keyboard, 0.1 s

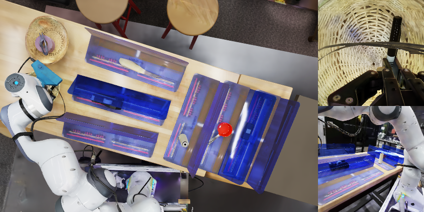R -562 1078 -100, -17 97 -19, 75 0 -66, 10. Camera 1101, 0 99 -16, 100 0 0

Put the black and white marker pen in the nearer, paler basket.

> f1 w1 x8
